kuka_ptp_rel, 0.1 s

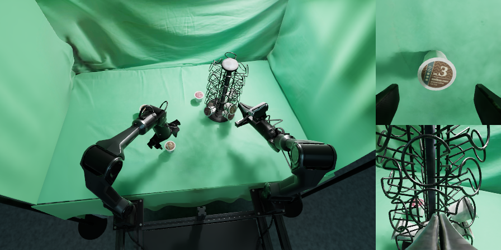R joints -8 88 -22 -41 -60 17, 362 -218 178, 88 45 -16, 45 -89 0, 0. L joints -33 96 -66 -3 61 -70, 262 112 98, -1 -11 -99, 61 -79 8, 74. Camera -163 46 991, 48 -3 -87, -8 -100 -1

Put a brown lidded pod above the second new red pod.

L: PTP_REL {A1 -0.15, A2 -0.11, A3 0.02, A4 0.26, A5 -0.03, A6 -0.33}
L: GRIP(73.9)
